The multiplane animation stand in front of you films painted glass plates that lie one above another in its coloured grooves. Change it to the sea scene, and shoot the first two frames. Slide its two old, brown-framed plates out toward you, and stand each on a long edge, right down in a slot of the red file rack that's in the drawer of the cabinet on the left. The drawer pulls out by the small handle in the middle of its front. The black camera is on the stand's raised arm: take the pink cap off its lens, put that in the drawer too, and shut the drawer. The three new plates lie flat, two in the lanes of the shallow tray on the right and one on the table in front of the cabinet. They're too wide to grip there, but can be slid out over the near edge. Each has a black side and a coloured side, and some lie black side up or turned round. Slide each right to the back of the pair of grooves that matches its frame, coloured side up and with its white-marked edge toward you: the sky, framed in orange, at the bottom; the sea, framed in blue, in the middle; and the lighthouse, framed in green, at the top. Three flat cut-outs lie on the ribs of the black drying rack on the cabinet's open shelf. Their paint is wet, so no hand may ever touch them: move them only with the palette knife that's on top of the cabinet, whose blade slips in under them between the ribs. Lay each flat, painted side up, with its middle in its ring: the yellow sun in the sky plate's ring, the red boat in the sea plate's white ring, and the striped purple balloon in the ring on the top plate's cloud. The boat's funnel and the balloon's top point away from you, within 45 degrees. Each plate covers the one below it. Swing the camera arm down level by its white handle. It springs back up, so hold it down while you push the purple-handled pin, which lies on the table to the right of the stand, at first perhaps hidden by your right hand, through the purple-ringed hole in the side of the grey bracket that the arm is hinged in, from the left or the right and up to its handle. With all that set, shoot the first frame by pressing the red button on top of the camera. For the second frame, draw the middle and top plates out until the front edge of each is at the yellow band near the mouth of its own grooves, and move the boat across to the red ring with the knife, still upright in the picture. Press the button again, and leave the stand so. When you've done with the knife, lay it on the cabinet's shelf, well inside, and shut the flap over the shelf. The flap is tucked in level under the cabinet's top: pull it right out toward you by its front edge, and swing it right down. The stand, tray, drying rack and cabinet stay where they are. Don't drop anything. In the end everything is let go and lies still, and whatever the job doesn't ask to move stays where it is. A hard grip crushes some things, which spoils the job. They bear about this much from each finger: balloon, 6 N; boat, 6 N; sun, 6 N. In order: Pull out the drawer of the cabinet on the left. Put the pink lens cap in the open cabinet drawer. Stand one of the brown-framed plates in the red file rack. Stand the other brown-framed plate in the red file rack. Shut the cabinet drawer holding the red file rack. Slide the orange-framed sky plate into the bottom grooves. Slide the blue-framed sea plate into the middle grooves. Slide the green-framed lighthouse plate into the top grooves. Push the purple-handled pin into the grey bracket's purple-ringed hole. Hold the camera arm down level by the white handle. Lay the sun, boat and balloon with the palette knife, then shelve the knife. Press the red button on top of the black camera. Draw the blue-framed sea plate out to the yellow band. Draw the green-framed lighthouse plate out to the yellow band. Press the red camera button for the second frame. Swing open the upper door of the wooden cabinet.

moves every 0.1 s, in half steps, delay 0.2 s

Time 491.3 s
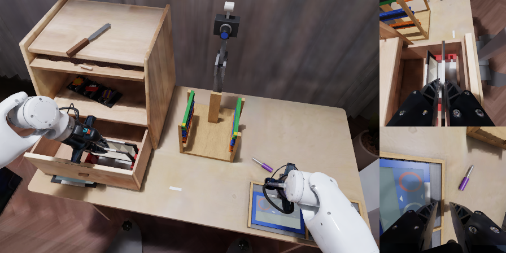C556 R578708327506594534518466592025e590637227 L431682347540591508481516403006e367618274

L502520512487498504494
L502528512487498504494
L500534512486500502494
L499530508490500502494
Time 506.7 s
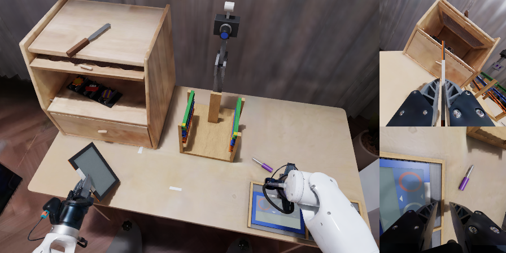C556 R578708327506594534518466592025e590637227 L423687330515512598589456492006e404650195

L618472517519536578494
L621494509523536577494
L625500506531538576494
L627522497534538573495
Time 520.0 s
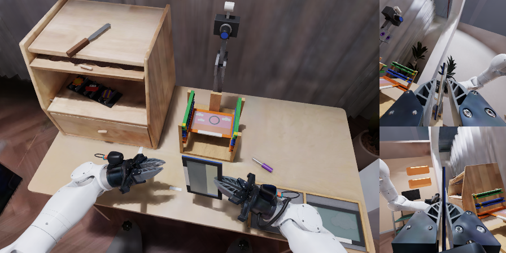C556 R515666318411467533524529593006e583647225 L480665325592461501485462409019e395664255

R460494513492494511495
R463496508
R481498505
R492496499
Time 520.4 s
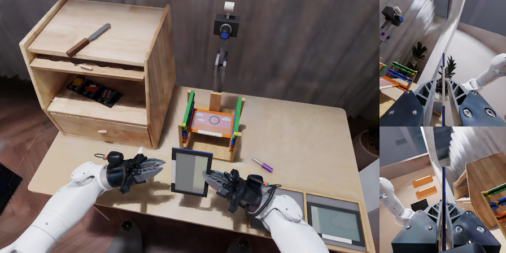C556 R506665321413461531516537591006e578653230 L480665325592461501485462409019e395664255

hold
hold
L512502496
L525504492500498498500
L537502488
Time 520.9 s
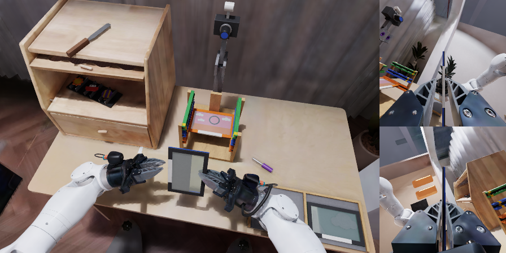C556 R506665321413461531516537591006e578653231 L482665325592461501485462409019e396664255

L540502487
L535500490
L529498491e501498508
L515498495500502500480e495496509
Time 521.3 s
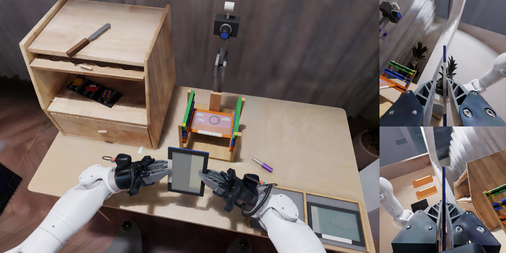C556 R506665321413461531516537591006e578653231 L489666323592460502486462409019e398665255

L505500495500502500480
L500500498500500500492
L500500500500500500495
L500500500500500500494
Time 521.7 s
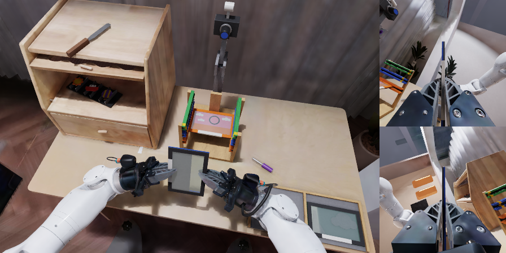C556 R506665321413461531516537591006e578653231 L490665323592460501485462409006e398665255

L500500500500500500494
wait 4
R500500500500500500521
R500500500500500500521
R500502502500500500516
hold
hold
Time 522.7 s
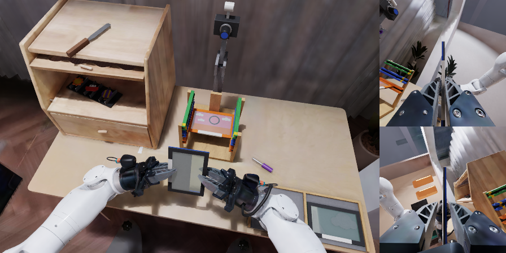C556 R506665320413461531515537592026e578653231 L490666323592460501485462409006e398665255

hold
hold
R522500496
R543500493
R572504492496508501500
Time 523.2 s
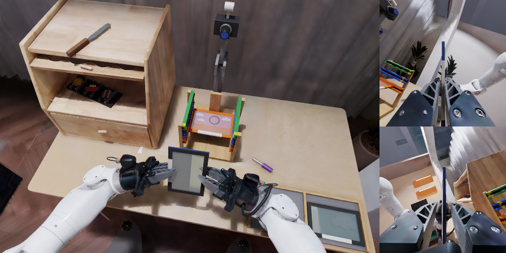C556 R507664320413460530515537592026e579652230 L490666323592460501485462409006e398665255

R584508490492514501500
R578516493481534505500
R567520501473552508500
R550524494467558511500 L486498502
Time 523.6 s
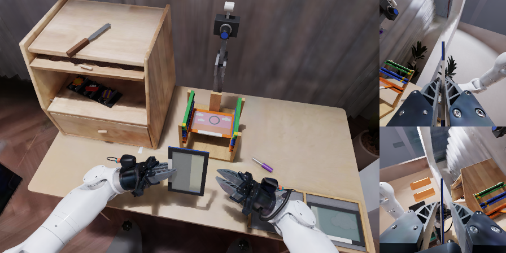C556 R524666321422461550531546583026e583646221 L490666323592460501485462409006e397664256

R546522497467560511500 L472498505e475484508
R541520493468560513500 L477504508514492512494e464480506
R544520495468560513500e498472439 L493510507526488522494
R550522496466558514500e492482449 L511510506542478532494
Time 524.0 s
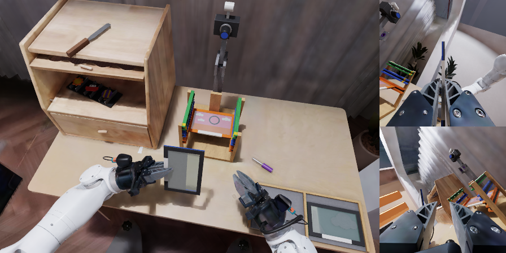C556 R534670322453471583556563554026e586640209 L486666324593464502489465407006e394663255

R558522497466558516500 L525518506555470540494
R564524498464556518500 L533516501562468545494
R571526499465556520500 L535514502564468546494
R585526500463554522500e475516470 L535510502564470544495
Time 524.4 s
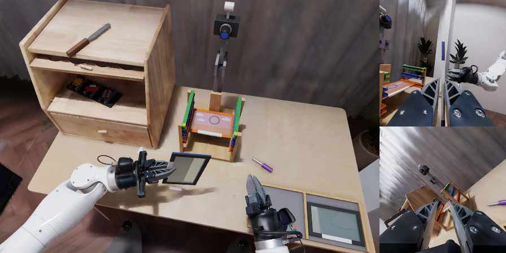C556 R548676322496493600562578508026e585637201 L490672327599490514514501401006e388659252

R591528501462552527500e469526471 L535508500561470541494
R611532500460552529500 L534510498557470539495
R616534501460550531500 L536512498555472540494
R625532506460546531500e493524521 L536510498555472538494
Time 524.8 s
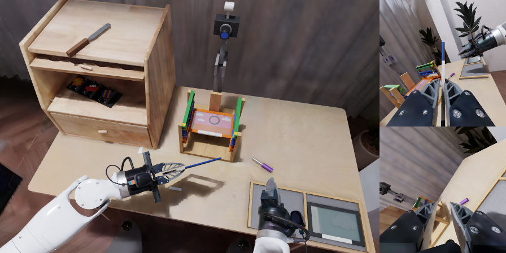C556 R568686321533527591540583461026e582640198 L496676329592512538527551419006e385658246

R629532505459542535500e495528531 L536510498554472536495
R640536499460540541500 L538514496555474538495
R642536501460534543500 L538516498555474538495
R633536496463524545500 L538516500554474534495
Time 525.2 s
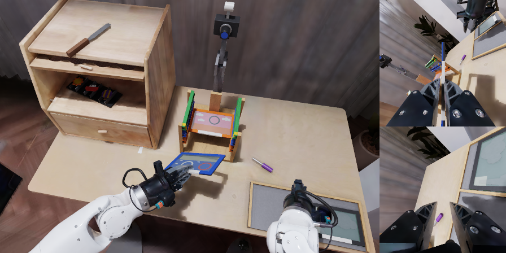C556 R592696320544564563501569428026e582642204 L502680331576517563520586454006e391662241

R623534494469518548500 L537520502552476532495
R604530491476514540500e512500563 L535522506542486523495
R586524492481510533500 L533520513535494515495
R554518495488506524500 L519512527521496507495
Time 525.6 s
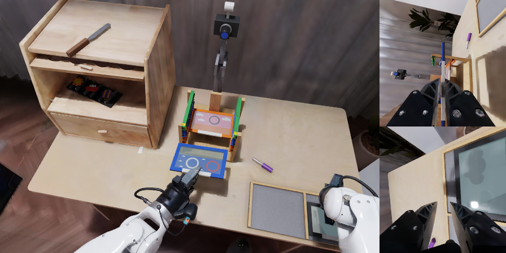C556 R617706318521590537470542414026e586642217 L509683332561503579502600494006e401668242

R538512496490506516500 L513506530507500503495
R518504499495502507500 L505498519
R508500501 L501496508e508502497
Le505502493
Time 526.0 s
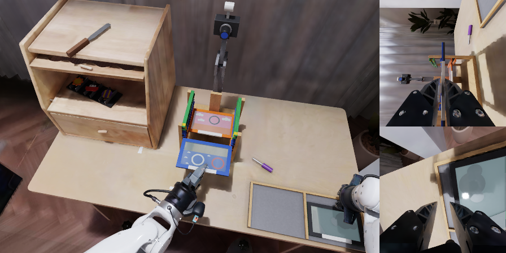C556 R623708317513594532464534413026e587642224 L511685337560500580500600500006e406670244

hold
hold
hold
L502500502
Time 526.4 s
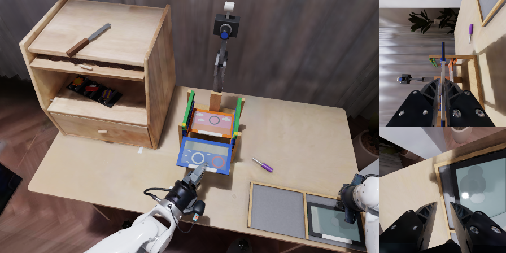C556 R623708317513594532464534413026e587642224 L511685337560500580500600500006e407670244

L503500504
L506498511
L507496517
L503496520
L503498518
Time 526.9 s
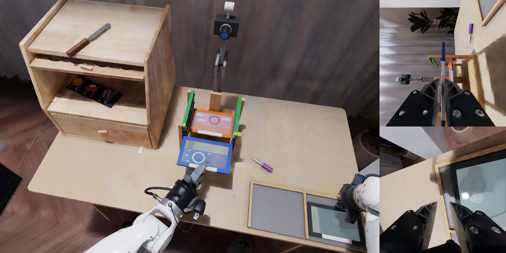C556 R623708317513594532464534413026e587642224 L512685338560500580500600500006e407670245

L502500510
L501500504
hold
hold
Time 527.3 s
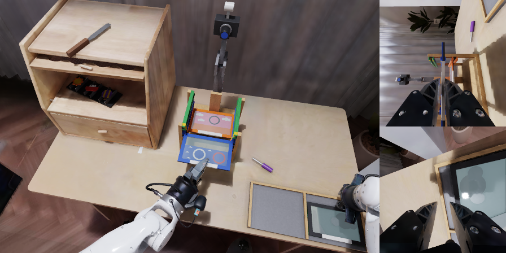C556 R623708317513594532464534413026e587642224 L513685340560500580500600500006e409670247

L503498520
L508498537502500500494
L512498563
L515500579
L516498589
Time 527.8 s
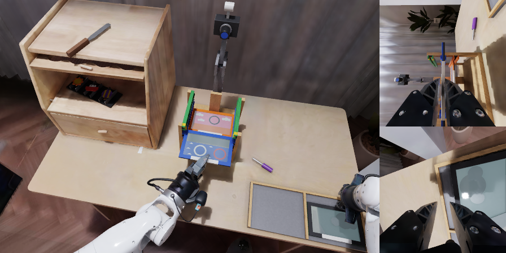C556 R623708317513594532464534413026e587642224 L515685349560499580500600501006e413670252

L516500589
L516500587
L514500585
L511500567
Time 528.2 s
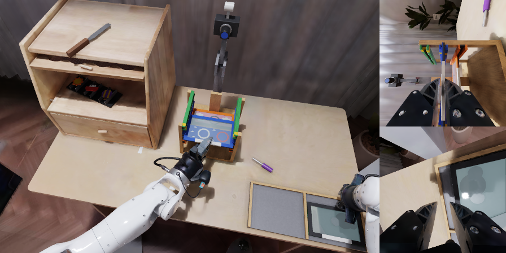C556 R623708317513594532464534413026e587642224 L518685367560499580500600501006e420670262

L508500549
L505502532
L504500524
L502500512
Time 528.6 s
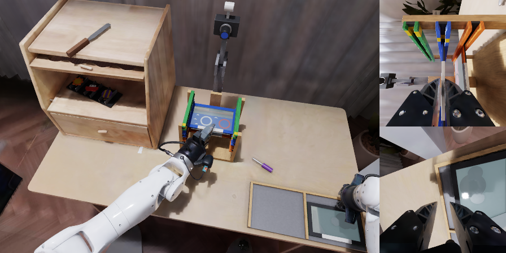C556 R623708317513594532464534413026e587642224 L520685376560499580500600501006e426668269

hold
hold
hold
R500516502 L500500502500500500514
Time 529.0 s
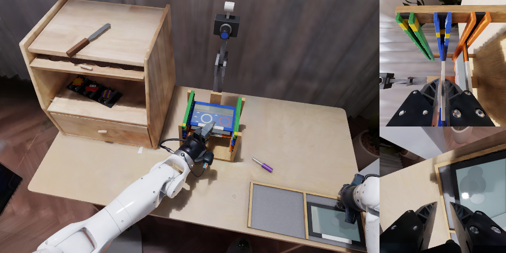C556 R623708317513594532464534413026e587642225 L520685377560499580500600501006e426668270

R501532504 L500500502500500500514
R499536504 L495500483500500500512
R499532504 L492502461
R496518490 L481502436
R493506479 L475496421498502498500
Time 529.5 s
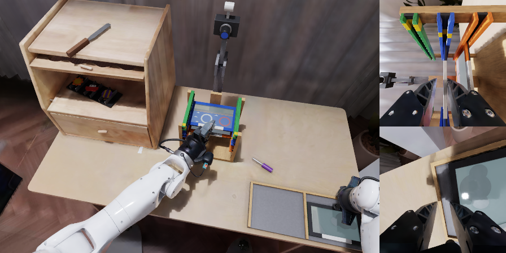C556 R623714317513594531464534413026e586643224 L519684374560499580500600501019e424668267

R493498459 L454488430495502493500
R491500443 L438478445492502487500
R489502435 L411466462485500480500
R488502437 L396458468479500473500
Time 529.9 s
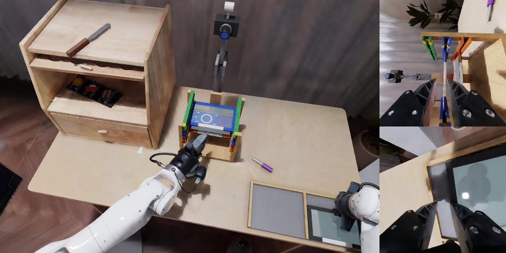C556 R622715310513594532464535413026e586643218 L510682361560499580505600498019e412669257

R494478461502500500500 L383452477477500469500
R497458480e493498471 L379454479476500467500
R497458480518498487500e469510436 L377452482476500467500
R492474465535498478500 L378452483474500468500
